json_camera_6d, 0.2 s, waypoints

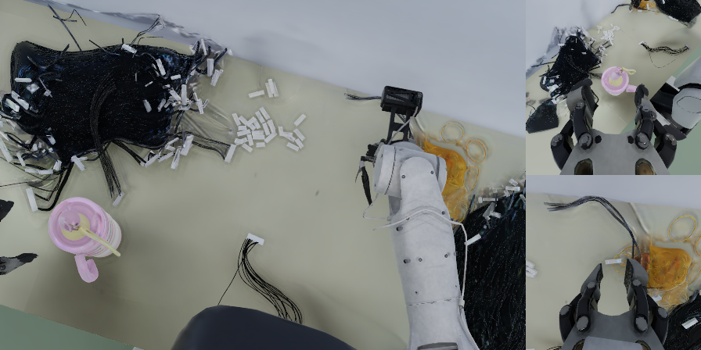R 243 -48 1290, 7 -21 98, 98 18 -4, 38. L -360 86 1006, 73 -27 63, 48 86 -17, 69. Camera 1282, 0 -20 -98
{"right": {"position": [0.243, -0.048, 1.290], "rotation": [0.167, -0.962, -0.217, 0.983, 0.179, -0.037], "gripper": 0.038}, "left": {"position": [-0.360, 0.086, 1.006], "rotation": [0.496, -0.429, -0.755, 0.478, 0.861, -0.175], "gripper": 0.069}}

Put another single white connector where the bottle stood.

{"right": {"position": [0.244, -0.049, 1.303], "rotation": [0.165, -0.963, -0.215, 0.984, 0.177, -0.036], "gripper": 0.039}, "left": {"position": [-0.360, 0.086, 1.006], "rotation": [0.496, -0.429, -0.755, 0.479, 0.861, -0.175], "gripper": 0.070}}
